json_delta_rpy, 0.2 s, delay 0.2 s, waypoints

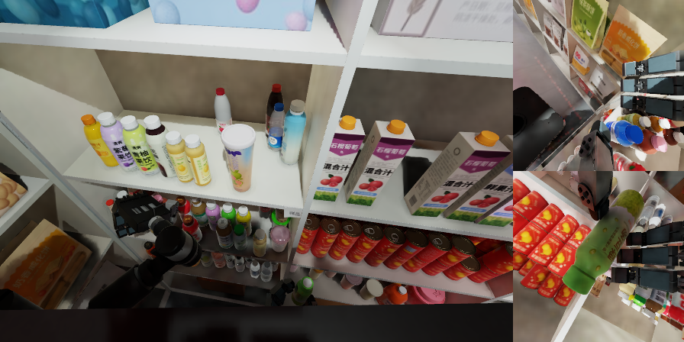R 252 -166 76, 86 -50 -10, -51 -86 -6, 27, tips -112 -60 135, -119 -122 124, -81 -124 122, -49 -131 117. L 416 362 237, -35 14 -93, 8 99 12, 53, tips -111 62 133, -115 122 138, -92 141 135, -67 159 126. Base. Camera 40 0 951, 68 -1 -74, -1 -100 0

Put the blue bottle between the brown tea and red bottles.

{"right": {"position": {"x": 0.2, "y": 0.3, "z": -0.1}, "rotation": {"roll": 0.1, "pitch": 0.1, "yaw": 0.0}, "grip": 0.22, "thumb": {"thumb_x": 1.3, "thumb_y": -0.1, "thumb_z": 0.0}, "index": {"index_x": 0.1, "index_y": -0.1, "index_z": 1.5}, "middle": {"middle_x": -0.7, "middle_y": -1.1, "middle_z": 1.5}, "ring": {"ring_x": 0.5, "ring_y": 0.7, "ring_z": -0.3}}, "left": {"position": {"x": 40.3, "y": 19.5, "z": -20.0}, "rotation": {"roll": 2.2, "pitch": 5.0, "yaw": -14.8}, "thumb": {"thumb_x": -0.4, "thumb_y": 0.1, "thumb_z": -0.1}, "index": {"index_x": 0.5, "index_y": -0.4, "index_z": 0.8}, "middle": {"middle_x": 0.3, "middle_y": -0.4, "middle_z": 0.0}, "ring": {"ring_x": 0.3, "ring_y": -0.4, "ring_z": -0.1}}}
